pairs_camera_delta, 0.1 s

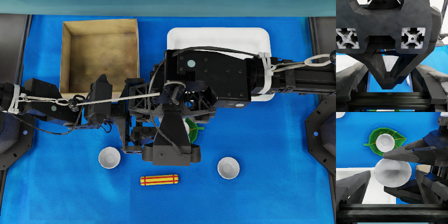R 8 4 602, 0 29 96, -100 -3 0, 68. L 10 8 610, 100 2 0, -1 96 -28, 53. Camera 798, 0 -28 -96

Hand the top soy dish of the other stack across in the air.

R: position x=+0 y=-2 z=-8 rotation rx=+0.1 ry=+0.1 rz=+0.2 grip=+1 | L: position x=-3 y=-2 z=+0 rotation rx=+0.1 ry=+0.2 rz=+0.0 grip=-40
